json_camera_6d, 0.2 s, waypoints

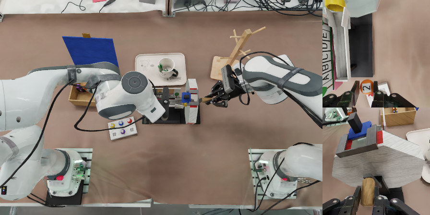R 220 -35 898, -66 35 66, 2 -88 48, 23. L -58 24 861, 6 26 96, -2 97 -26, 25. Camera 1046, -1 -32 -95
{"right": {"position": [0.220, -0.035, 0.898], "rotation": [-0.749, -0.330, -0.574, 0.016, -0.875, 0.483], "gripper": 0.023}, "left": {"position": [-0.058, 0.024, 0.861], "rotation": [0.998, 0.003, -0.058, -0.018, 0.966, -0.260], "gripper": 0.025}}

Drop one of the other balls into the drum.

{"right": {"position": [0.220, -0.034, 0.894], "rotation": [-0.750, -0.334, -0.572, 0.019, -0.874, 0.485], "gripper": 0.000}, "left": {"position": [0.005, -0.010, 0.829], "rotation": [1.000, 0.019, -0.016, -0.022, 0.976, -0.219], "gripper": 0.000}}
